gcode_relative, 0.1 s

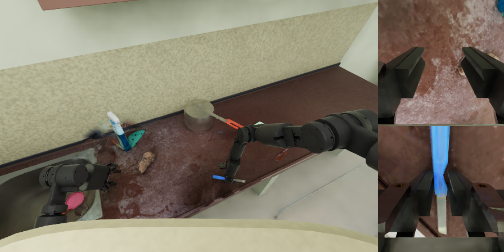R 531 -189 15, 0 0 -100, 98 -18 0, 16. L 498 338 85, 43 -15 -89, 85 -25 46, 42. Base. Camera 119 2 855, 67 0 -74, 0 -100 0

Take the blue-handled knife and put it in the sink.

T1 G91 G1 X1.3 Y-1.0 Z11.2 A0.0 B-0.1 C-0.2 S10.2
T2 G91 G1 X0.7 Y-29.8 Z4.8 A-0.2 B0.7 C0.9 S44.4
